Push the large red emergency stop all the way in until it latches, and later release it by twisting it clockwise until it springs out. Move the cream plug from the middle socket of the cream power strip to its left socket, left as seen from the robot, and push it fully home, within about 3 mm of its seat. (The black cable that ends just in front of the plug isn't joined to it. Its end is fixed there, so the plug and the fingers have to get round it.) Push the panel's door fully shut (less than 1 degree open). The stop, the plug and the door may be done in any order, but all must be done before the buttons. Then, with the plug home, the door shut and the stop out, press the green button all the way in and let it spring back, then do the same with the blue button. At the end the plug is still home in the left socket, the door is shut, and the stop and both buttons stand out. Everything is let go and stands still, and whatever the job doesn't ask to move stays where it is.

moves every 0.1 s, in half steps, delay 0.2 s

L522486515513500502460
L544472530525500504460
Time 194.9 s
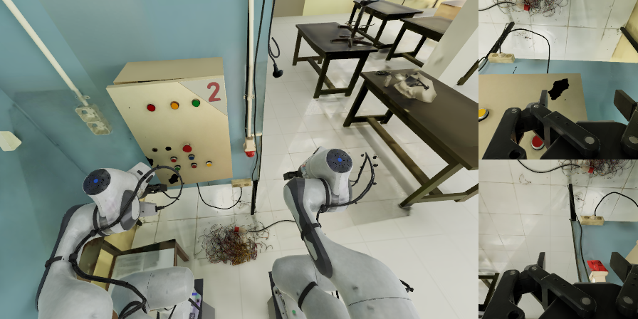C548 R555673377497587549401502489089e555630226 L399674362497588547401502488089e425631215

L554468532530500503460
L569464534537502501460
L577458533542502502460
L570460522538502500460
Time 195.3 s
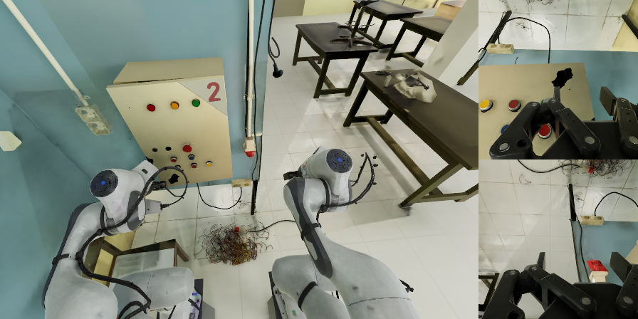C548 R555673377497587549401502489089e555630226 L403671368494584555401500489052e425631214

L573460523541500500470
L574454524544500500484
L564460519538500500500
L566460521538502500500
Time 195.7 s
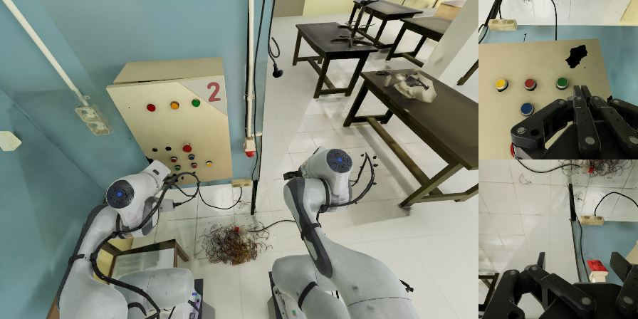C548 R555673377497587549401502489089e555630226 L412665374493572569400500490003e425634212

L570456525541502500500
L561460522537502499500
L564462525538500500500
L561462528535500500500
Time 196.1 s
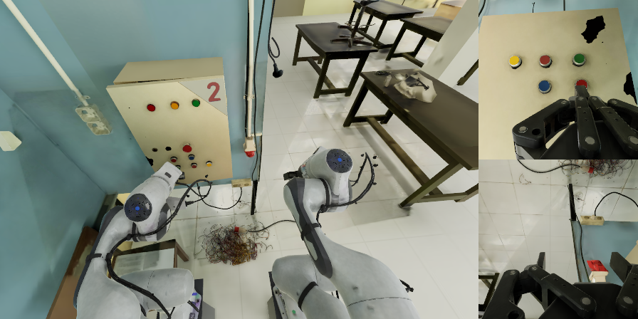C548 R555673377497587549401502489089e555630226 L422659380492557582400499491001e427635212

L554464532534500501500
L532476541524498499500
L511488547514498498500
L500494550507496496500
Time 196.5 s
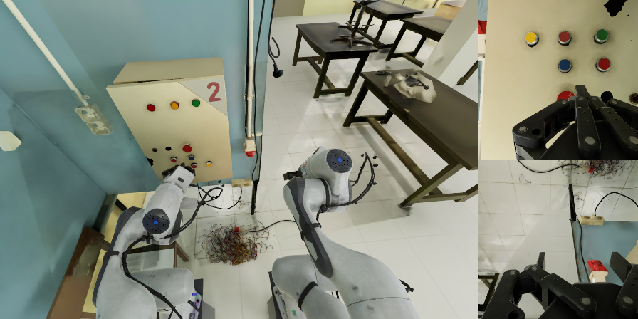C548 R555673377497587549401502489089e555630226 L432653383493540591400499493001e431634213

L498494548504498496500
L504490545
L506486541
L506484538
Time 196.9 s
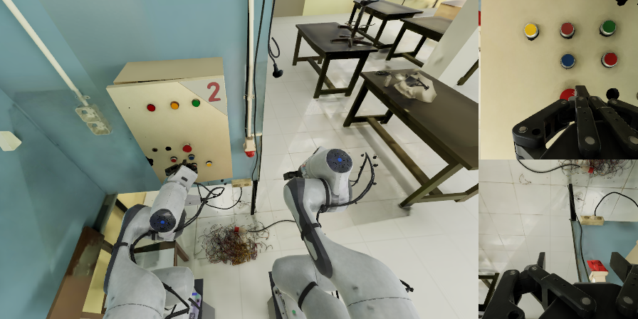C548 R555673377497587549401502489089e555630226 L433654387492536593400498492001e436629218

L504482537
L503482535504498496500
L503484530504498496500
L502488526
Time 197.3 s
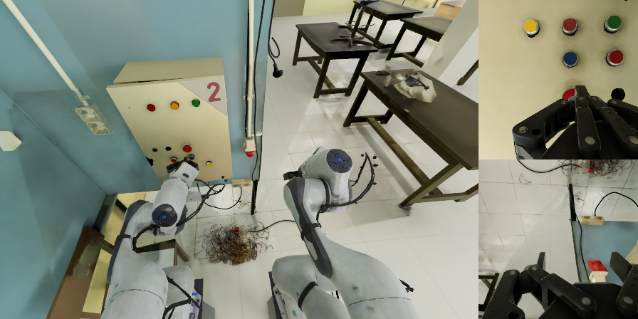C548 R555673377497587549401502489089e555630226 L433653391493536593400498493001e437625222

L502488520
L502486517
L502486514
L502486514
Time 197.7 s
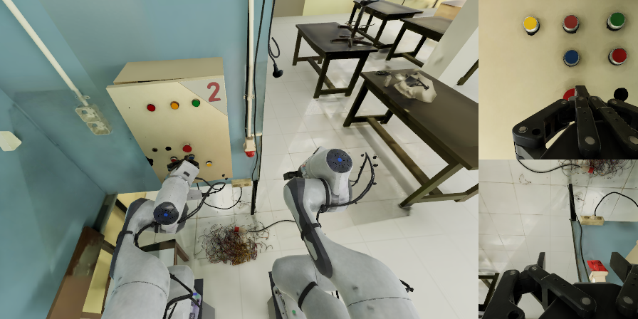C548 R555673377497587549401502489089e555630226 L434653393492535593400498493001e438624225

L501488513
L500494511
L500498506
hold
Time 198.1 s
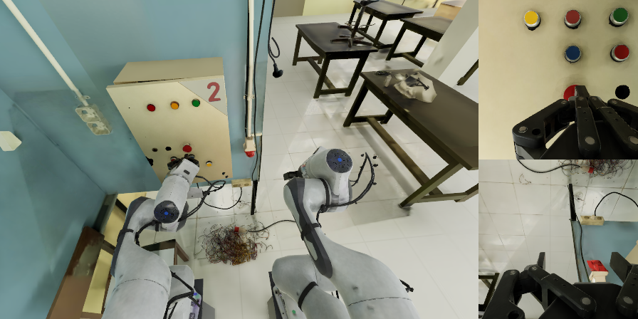C548 R555673377497587549401502489089e555630226 L434652394492534594400499492001e439623226

hold
hold
hold
hold
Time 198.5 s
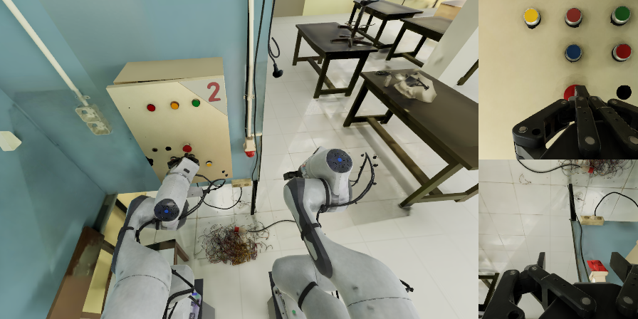C548 R555673377497587549401502489089e555630226 L434652395492534594400500492001e439622227

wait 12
L500500503
L503500509
L502500514
L499502517
L496502523
L493502528
L493504531
L493504537
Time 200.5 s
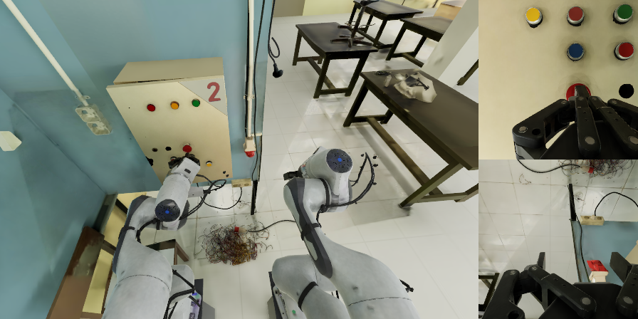C548 R555673377497587549401502489089e555630226 L435651395493534594400499492001e439622227

L493506539
L493504542
L491506544
L491504544
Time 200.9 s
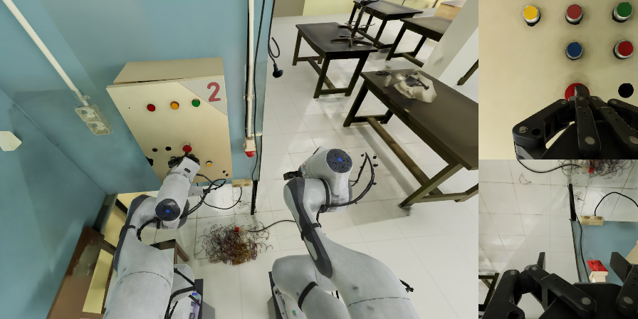C548 R555673377497587549401502489089e555630226 L434651396492533594400499492001e440621229

L491506544
L491504541
L493504539
L494504538
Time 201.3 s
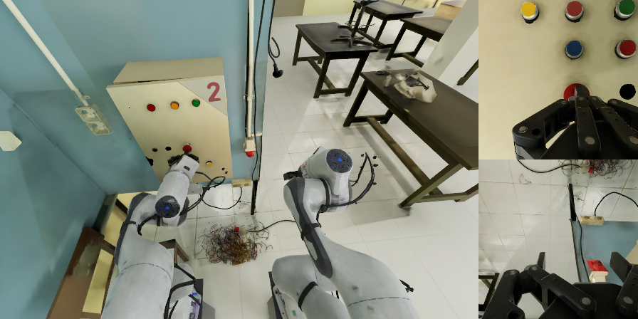C548 R555673377497587549401502489089e555630226 L433651398492533594400500491001e440619232

L496504537
L496504537
L496504537
L496504537
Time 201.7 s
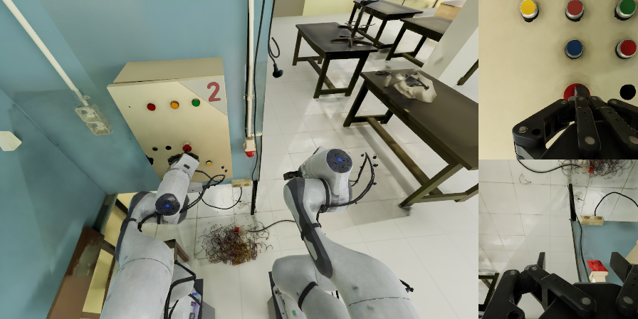C548 R555673377497587549401502489089e555630226 L433651400492533594400501491001e440618234

L496506537
L494506535
L494506535
L494504535
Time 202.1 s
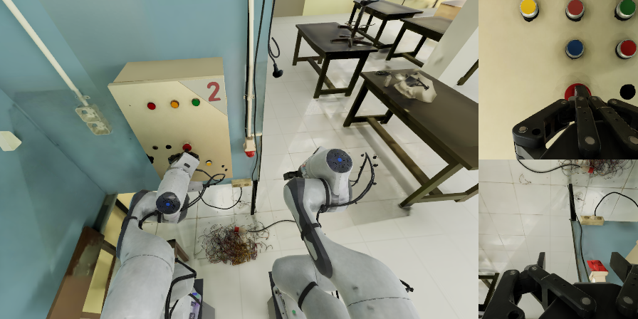C548 R555673377497587549401502489089e555630226 L433651401492533594400500491001e441617235

L496504537
L494504538
L494504538
L494506538
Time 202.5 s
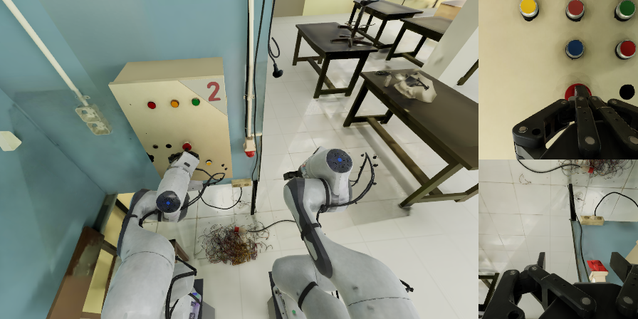C548 R555673377497587549401502489089e555630226 L433651402492533594400501491001e441616236

L494506538
L494506538
L494504538
L496506539
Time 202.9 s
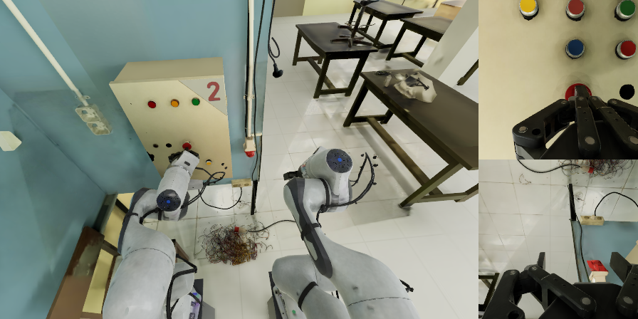C548 R555673377497587549401502489089e555630226 L433651403492533594400501491001e441616238

L494506541
L494506541
L496506542
L496506539
